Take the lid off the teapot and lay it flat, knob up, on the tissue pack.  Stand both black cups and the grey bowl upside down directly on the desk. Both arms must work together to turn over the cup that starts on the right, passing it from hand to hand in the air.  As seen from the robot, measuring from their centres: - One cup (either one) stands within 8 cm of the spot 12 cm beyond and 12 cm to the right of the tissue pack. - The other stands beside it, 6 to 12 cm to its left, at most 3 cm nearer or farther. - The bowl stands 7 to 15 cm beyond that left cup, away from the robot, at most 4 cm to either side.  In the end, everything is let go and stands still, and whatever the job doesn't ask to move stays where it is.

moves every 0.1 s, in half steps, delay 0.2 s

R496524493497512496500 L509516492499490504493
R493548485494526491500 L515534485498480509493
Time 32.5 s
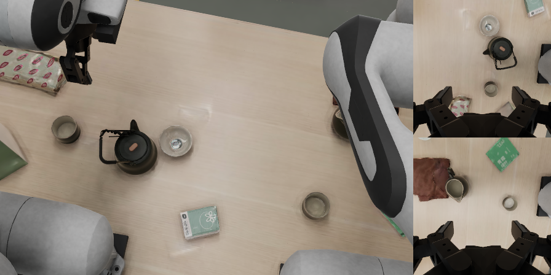C570 R572688330501600496486496401085e555600216 L451687350501600496485496401085e431600236

R489574478489538486500 L524554475496468513486
R488594472488546482500 L531570469495462517491
R489604467488548482500 L533580469496458519485
R493606465488550482500 L533582471495456517492
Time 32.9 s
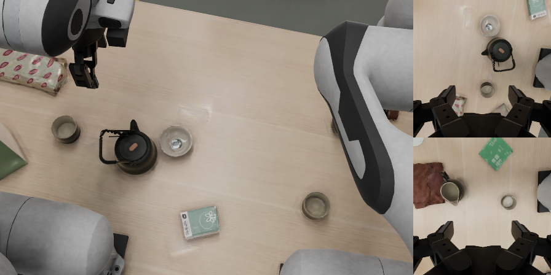C570 R570693329504600492474493404085e554599219 L453690348497600495494495400072e432600236

R493602463488552482500 L531584473495454517485
R492598461488552482500 L531582473497454517491
R489596457490552482500 L531582473497454517485
R487594456490552482500 L531582473495454517492
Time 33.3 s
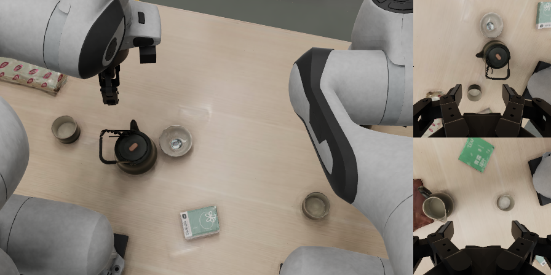C570 R568707324510598483450490414085e551596225 L458700343488599491516493401055e436599238

R484592450488552482500 L529582472495454517487
R482590449488554482500 L525584473495454515493
R479590445489554484500 L521584471495454515491
R479588445491554484500 L515584471495454515500
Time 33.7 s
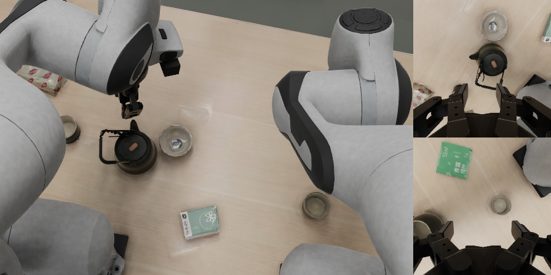C570 R566720317514595474429491430085e549594233 L462710338481597487537494407038e440597244

R484566458494538489500 L510564478496466511500
R484558462494536491500 L506560480496470509500
R485552466494532491500 L502554481496472509500
R487548466494532491500 L500552482498472509500
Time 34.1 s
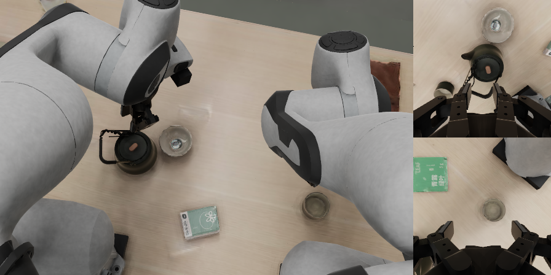C570 R564731310515592465415494448085e549593243 L464720334477595481555497416032e443595251

R488542472496526493500 L501546484497478507500
R489538474497522495500 L501542485497480505500
R491534477497520496500 L500536488499484504500
R492530479499518496500 L498534490499484504500
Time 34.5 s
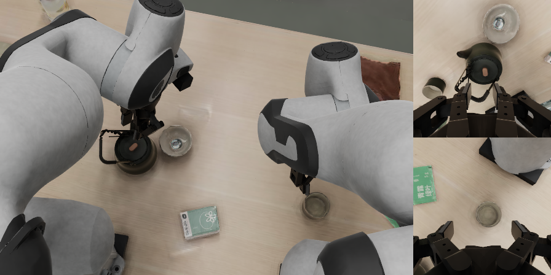C570 R562737306514591460408497460085e550592249 L464725332475594477564498423032e445594257

R494526481499516496500 L498532490499486504500
R494524481499514496500 L498530490499488504500
R494524481499514496500 L498528490499490504500
R495524483499514496500 L496528491499490504500
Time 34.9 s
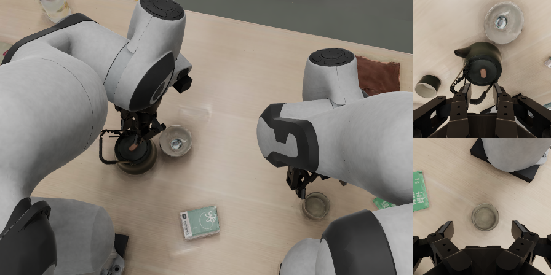C570 R561740304513590457405498467085e551592254 L464728330475593474569499428032e446593260

R495520485499512496500 L496526493500492502500
R498516488500508498500 L497522496500494502500
R498510490 L497518496
R501508494 L498516498
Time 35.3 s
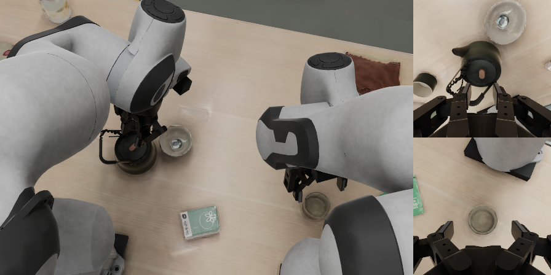C570 R560742302512589456404499473085e552592256 L464730329475593473572499430032e446593262

R501506496 L498514498
R501506496 L498514498
R501506496 L498514498
R501506496 L498514498
R501504494 L498514498
R501504494 L498512498
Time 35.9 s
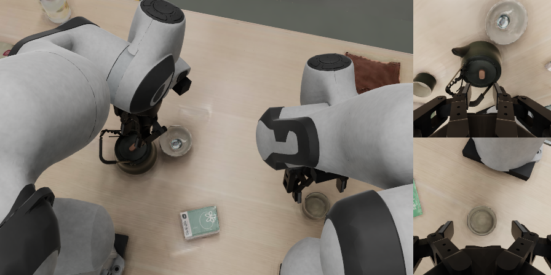C570 R560743302512589455404499474085e552592257 L464730329475593473572499431032e447593263

R499502496 L498508498
L498504500
hold
hold
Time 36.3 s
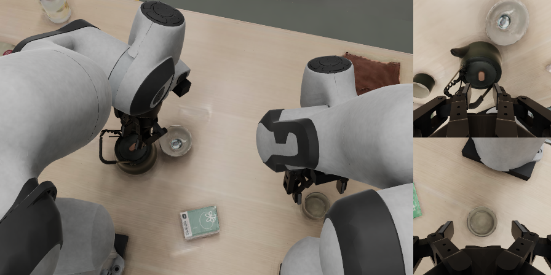C570 R560743302512589456403500474085e552592257 L464732329475593472573499432032e447593264

hold
hold
R501516496 L495514497
R502534491 L493528493500498500500
R504532491 L492528491
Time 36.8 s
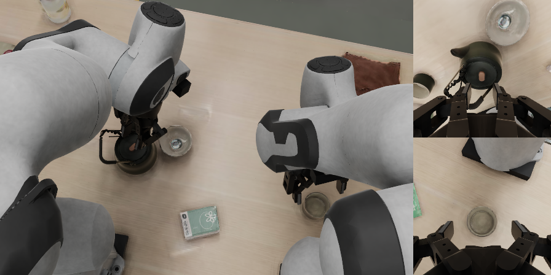C570 R560744302512589456403500474085e553592258 L463732329475593473573500432032e447593265

R506536489 L492532489
R507536493 L495530493
R507536495 L495528495
R507528495 L497522495
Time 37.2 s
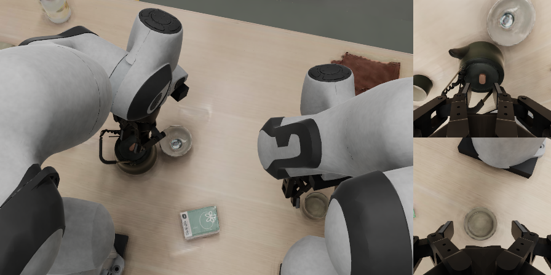C570 R560748300511589456403499475085e554593262 L462736328475593473573500432032e447593267

R505526495 L499516496
R505522497 L500512498
R508522498 L500510500
R508522498 L500508500
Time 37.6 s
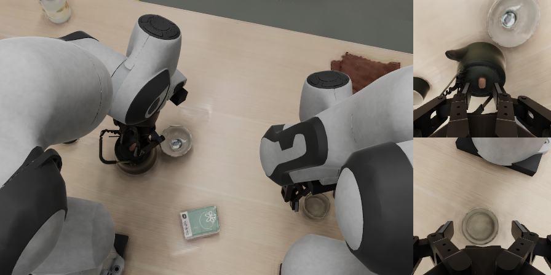C570 R560752299510589456403499476085e557594267 L462739327475593472573500432032e447592271

R509522496 L500510500
R508518498 L498508500
R508512498 L498506498
R508508500 L498504498
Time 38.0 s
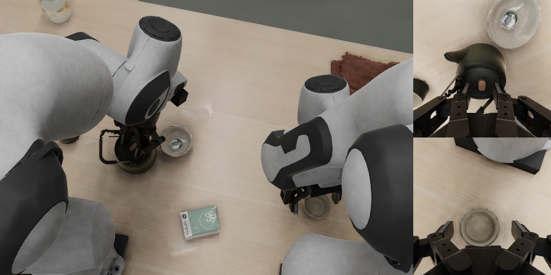C570 R560755299511589456403500475085e559594271 L462740328475593472573500432032e447592272

R511504502 L498504498
R511502504 L498504498
R511502504 L498504498
R511502504 L498504498
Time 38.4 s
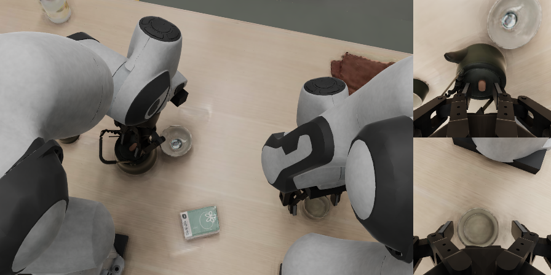C570 R560756298510589456403499475085e560595273 L462740328475593472573500432032e447592273

R511502504 L500504498
R511502504 L500504498
R511502504 L500504498
R509502504
R505502503
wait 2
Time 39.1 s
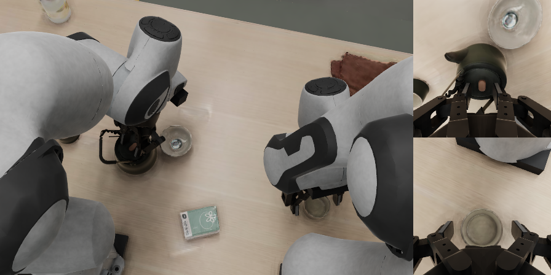C570 R561756298512589456403500474085e560595273 L462740328475593472573500432032e447592273

R499500504
R499500504
R499500504
R499500504
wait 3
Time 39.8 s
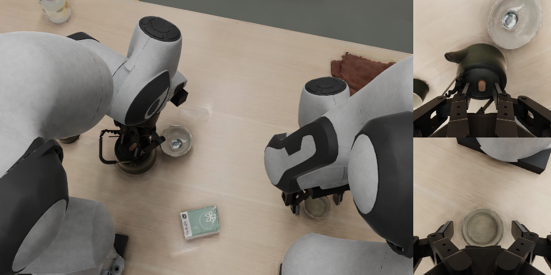C570 R561756298512589456403500474085e560595274 L462740328475593472573500432032e447592273

hold
hold
R500498498500500500460 L500504498500498500467
R500498498500500500460 L500504498500498500467
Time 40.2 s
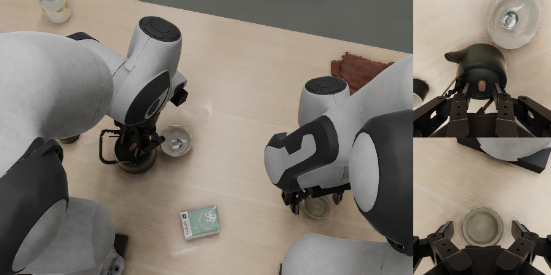C570 R561756299511589456403500474085e560595274 L462740328475593472573500432032e447592273

R500498498500500500460 L499500496500498500470
R500498498500500500460 L497498495500498500480
R500498498500500500460 L498498492498500500489
R500498498500500500460 L498498492498500500490
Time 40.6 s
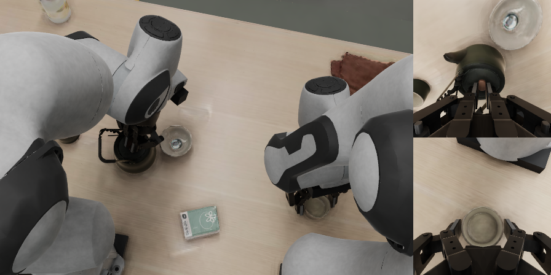C570 R561756299511589456403500474058e560595274 L462740328475593473574500432010e447592272

R500498498500500500460 L498498492498500500490
R500498498500500500460 L498498492
L498498492
L498498492
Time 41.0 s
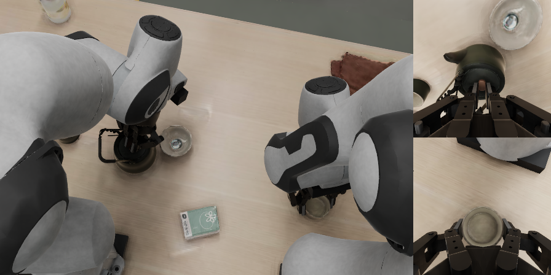C570 R561756299511589456403500474053e560595273 L462740328475593473574500432010e447592272

L498498492
L498498492
R500470502 L501492494
R498440509 L502486498
R495414515490502512490 L504478499
R494396524482504524490 L506472501
R496416523486502521490 L506472501
R495428525483504530490 L511460502
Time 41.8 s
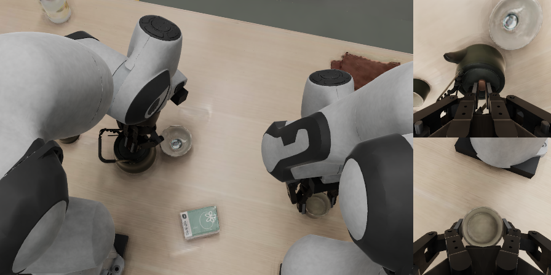C570 R560750299508587452403496477053e557594268 L462740328475593473574500432010e447592272

R492438520476506535490 L517448503
R487436519470506543490 L527432493500504498490
R487434525467508547490 L537420480500506498490
R486432531467506551490 L548430464502508498490
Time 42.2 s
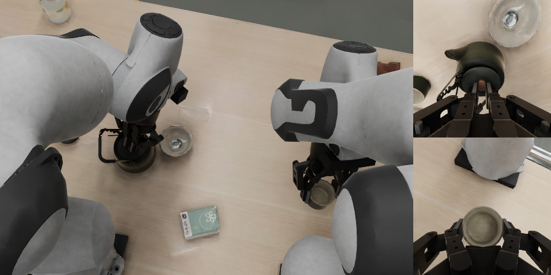C570 R560738301496583444404482480053e556593261 L462738328474592472574501433010e447593270

R484434534468506553490 L555444450502510498490
R483436540468504555490 L559464439501512496490
R482438544470504557490 L560480431499510496490
R478442555475502558490 L557490428500508498490
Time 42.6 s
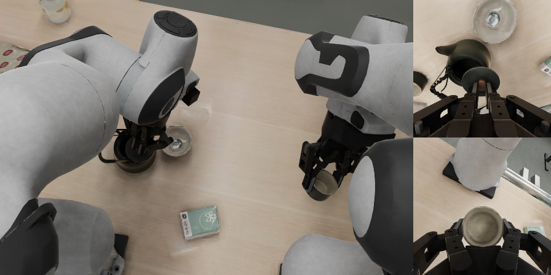C570 R557727303478570433410459487053e560593266 L468731324473592473572501431010e447593260

R476444562479502561490 L555494428500506498490
R472452573486504562490 L557496430500506498490
R471458581490506563490 L557496430502506498490
R469468590496512562490 L560498431502506498490
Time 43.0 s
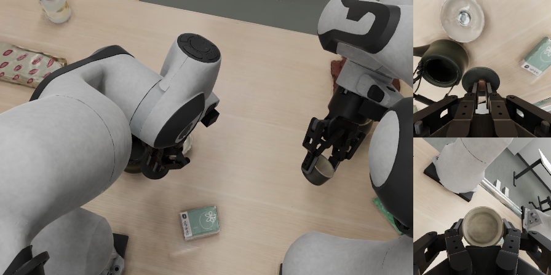C570 R553717309461554426424436493053e566596275 L477732314472592474569500427010e446594255

R468476594502516561490 L560502433502506498490
R468486596505522558490 L559510437502506498490
R468492596509526555490 L559520439502506498490
R472494593509530553490 L560534443499506496490
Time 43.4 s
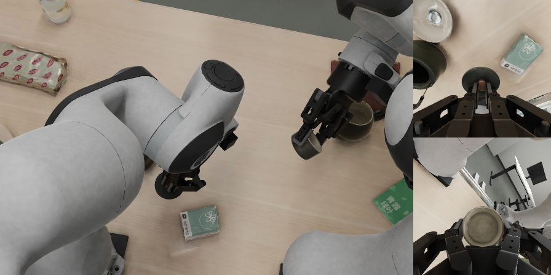C570 R547711321444541428444417496053e572600285 L484733304471592475566501425010e445594253

R473494589508534551490 L561546445497506496490
R476494584508536549490 L561554447495504497490
R480496575507536546490 L559554450495504495490
R489498557505528536490 L549540462495502497490e536498577
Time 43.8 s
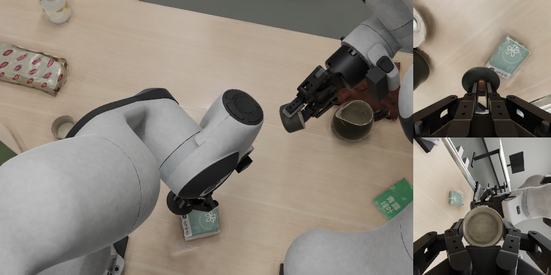C570 R541709333426529440465406498053e577605291 L490738297469593479562503422010e447594256

R492498551504526532490 L540532474495502497490
R491496547502526530490 L532526486
R490494545502526528490 L527522495
R497496537503520524490 L524516497
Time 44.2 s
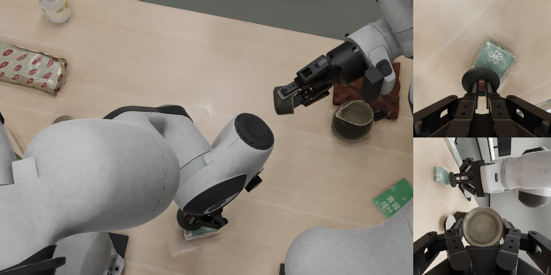C570 R537709341414518452480402499053e581608295 L494745291469593479561502421010e452593266

R500498531502518522490 L522512498
R502498528502516520490 L520508498
R499498527500516520490 L518506500
R499498527500516520490 L517506503
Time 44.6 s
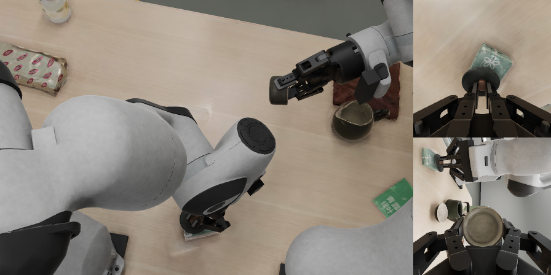C570 R535708346409511461488401500053e584610296 L496749290470593478561501421010e454594272

R499498527500516520490 L515504503
R500498522502514518490 L515504503
R503500518501510514490 L515502503
R506500511500508510490 L515498503
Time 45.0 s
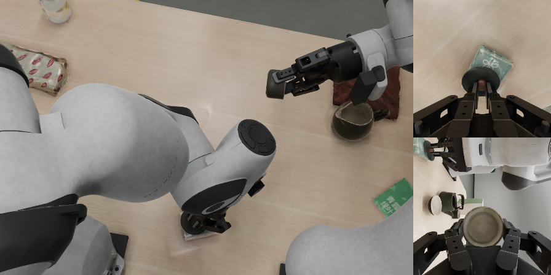C570 R534708349406505467495400500053e585611298 L496750290470593478561501421010e455594276

R508498509500506510490 L515496503
R507498507502504508490 L513496506
R507498507502504508490 L513496506
R507500507502504508490 L513496506
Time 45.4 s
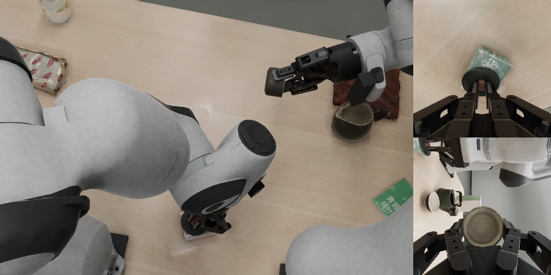C570 R534708350405503469497400500053e586612298 L496750290470593477561500421010e455594277

R507500507502504508490 L513496506
R507500507502504508490 L513496506
R507500507500504508490 L513496506
R507500507500504508490 L511496504
R507500507499504506490 L507498503
R505498507501502506490
R503498505501502506490
R503498505
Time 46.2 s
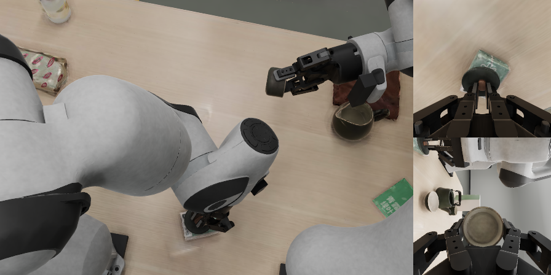C570 R534708350405502470498400501053e586613298 L498750291471593477561500421010e456594278

R503498505
R503498505
R503498505
R503500505
R503500505
R503500504
hold
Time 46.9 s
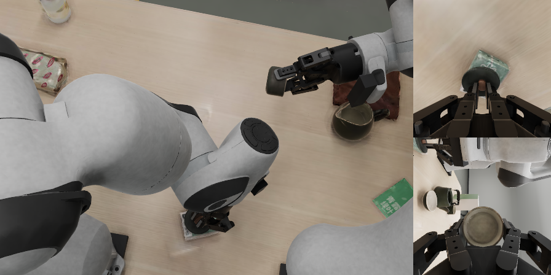C570 R534708350404500470500400500053e587613298 L498750291471593477561500421010e456594278

L500498500498500500517
L500498500498500500517
L500498500498500500517
L500498498498500500509
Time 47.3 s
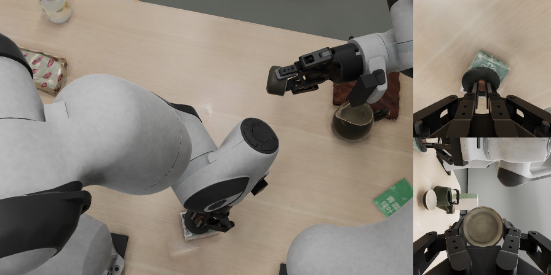C570 R535708351404500471500400500053e588613299 L498750291471593477561500421014e456594278

hold
hold
hold
hold
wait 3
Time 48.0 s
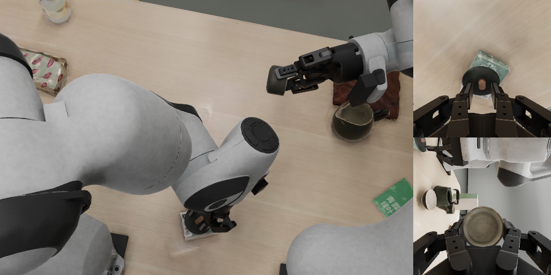C570 R535708351404500471500400500053e588613299 L498750291471593477561500421028e456594278

L499472504
L498446509
L493430536500504500521
L486424564502508500521
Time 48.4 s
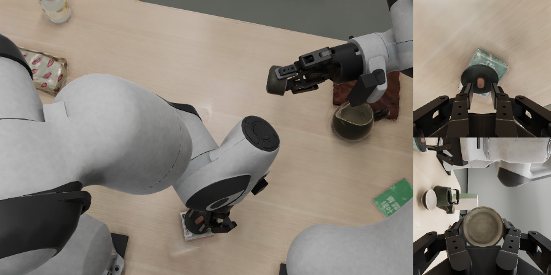C570 R535708351404500471500400500053e588613299 L498749290470592474562498422028e455594276

L480424584502510500519
L483442567502506500510
L483448569494506491513
L484452573489510484512
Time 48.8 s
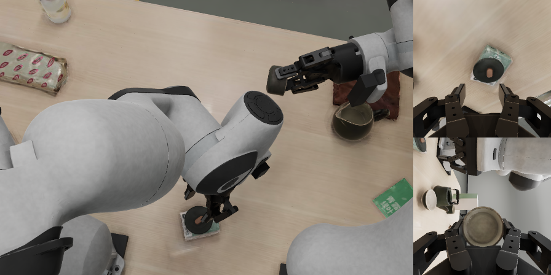C570 R535708351404500471500400500053e588613299 L497739296469591473560497420049e452593267

L486456572486510480509
L490458571480510471505
L495460566477512466500
L498464562474514460506
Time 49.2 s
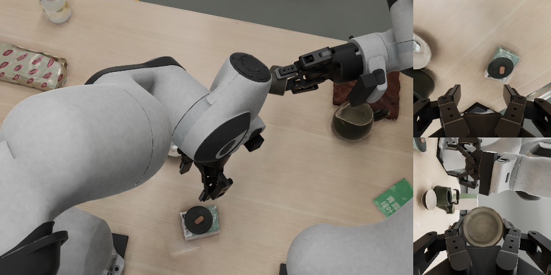C570 R535708351404500471500400500053e588613299 L495733307474591468557488419062e450593265

L501468559473516456500
L505472556475516454505
L509476553476518452500
L510478553480520451505
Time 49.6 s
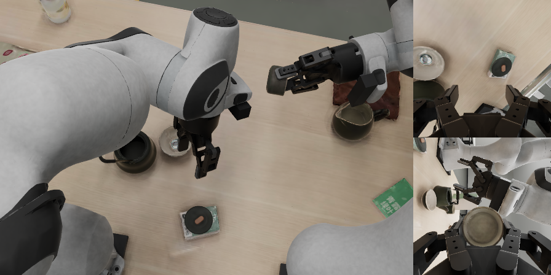C570 R535708351404500471500400500053e588613299 L494728316489590458547467418068e448593269

L511478555484520448500
L511478555490520447505
L511478555494520448500
L509478553500518447505
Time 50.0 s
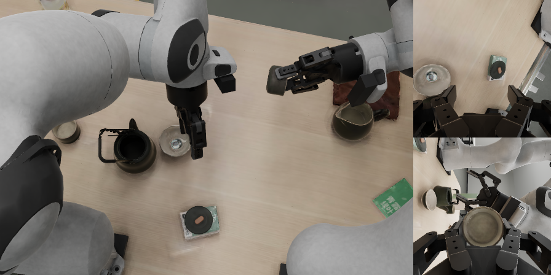C570 R535708351404500471500400500053e588613299 L494724324507586449529450418074e446592275

L509478553502518447500
L510478553508516447500
L510478553512514447500
L512480551516510448500
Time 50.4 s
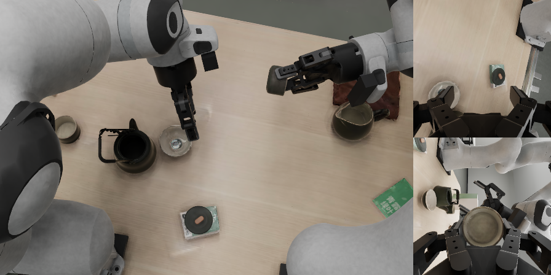C570 R535708351404500471500400500053e588613299 L495720332524581447507444417079e445593279

L512478549518508447500
L513480546520506449505
L515480546523504451505
L519480545525502450500
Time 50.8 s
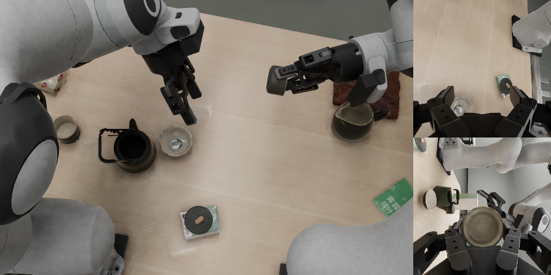C570 R535708351404500471500400500053e588613299 L497717340543576452489451413080e443593281

L519480543527500452500
R480500504 L520482541530496453500
R458500506 L520484539530494453500
R437502510 L520486537530490455500
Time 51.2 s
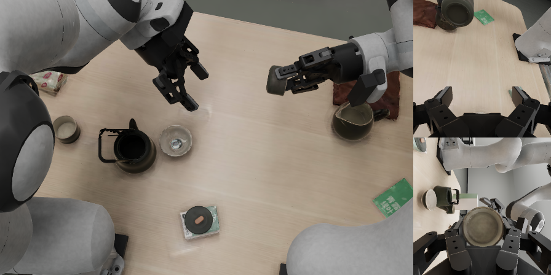C570 R535708351404500471500400500053e588614299 L500713347562568461478467408084e442593282

R419504514 L519486535530488457500
R413510513 L529488531529486460500
R416512510499502494490 L532490526526486464500
R434514507499502494490 L530494518521490473500
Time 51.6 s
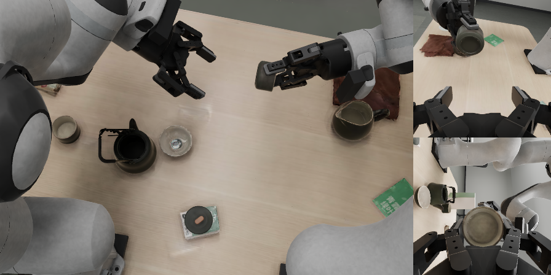C570 R527706353405498470503400499053e586614300 L504709354578556473478485404084e441593283

R448512504499504494490 L526498507513494483500
R458512504497504495490 L524502499508496490500
R464512505497504495490 L525504493505498495500
R466512505497504495490 L523506491
